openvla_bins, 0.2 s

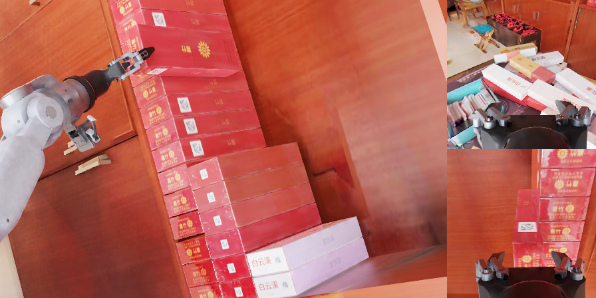R -168 -184 1216, 50 -47 73, -71 27 66, 80. L -848 -117 429, -26 -52 81, 69 49 53, 90. Camera 1227, 71 -27 -65

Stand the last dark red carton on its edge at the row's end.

133 123 137 128 128 128 227 128 128 128 128 128 128 255
